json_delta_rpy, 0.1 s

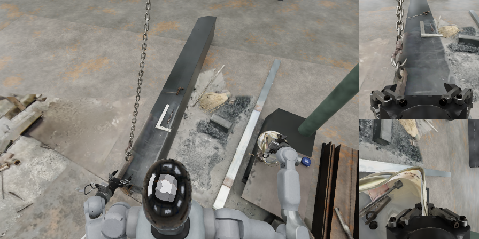R 564 -618 285, 77 -23 -59, 54 -25 80, 9. L 303 331 156, 79 -21 -57, -25 -97 1, 97. Camera -105 -39 1382, 56 3 -82, 6 -100 0

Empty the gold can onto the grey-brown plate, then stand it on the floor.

{"right": {"position": {"x": -1.0, "y": -14.2, "z": -1.9}, "rotation": {"roll": -0.1, "pitch": -0.1, "yaw": -1.1}, "grip": 0.00}}
